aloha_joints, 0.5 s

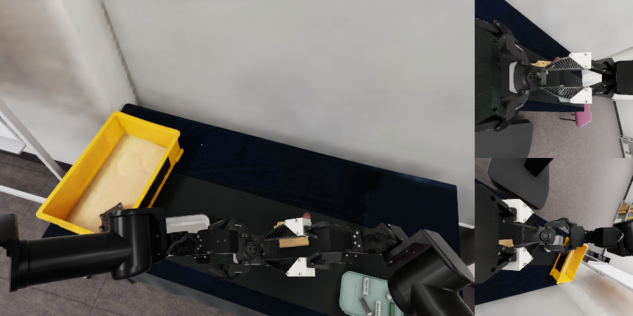R joints -38 -31 58 -71 -1 -8 61, 452 29 207, -7 71 -70, 93 30 22, 46. L joints -41 48 -86 -91 31 10 -10, 444 70 189, 37 -63 -68, -93 -31 -21, 76. Camera 179 20 1058, 51 17 -84, 31 -95 0
[-0.723, 0.841, -1.507, -1.594, 0.543, 0.172, -0.177, 0.92, -0.660, -0.543, 1.019, -1.239, -0.026, -0.135, 1.067, 0.56]

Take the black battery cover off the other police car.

[-0.723, 0.840, -1.507, -1.595, 0.543, 0.171, -0.178, 0.43, -0.672, -0.484, 0.975, -0.961, -0.141, -0.411, 1.159, 0.43]
